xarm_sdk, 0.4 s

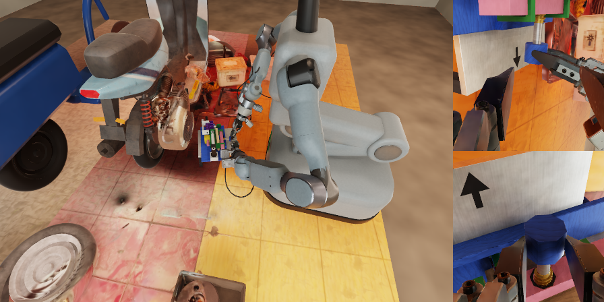R 263 -21 159, 29 45 -84, -32 88 36, 28. L 238 76 211, 38 -80 -47, 16 -44 88, 48. Camera 63 880 1126, 16 -63 -76, -97 -25 0
right.set_servo_cartesian([262.9, -20.7, 159.0, 156.8, 23.6, -169.8])
right.set_gripper_position(236)
left.set_servo_cartesian([238.2, 76.5, 210.8, 117.9, -2.7, 24.4])
left.set_gripper_position(405)

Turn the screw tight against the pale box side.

right.set_servo_cartesian([267.9, -23.1, 159.9, 140.3, 20.6, -176.2])
right.set_gripper_position(0)
left.set_servo_cartesian([238.0, 76.4, 210.7, 118.0, -2.7, 24.4])
left.set_gripper_position(407)
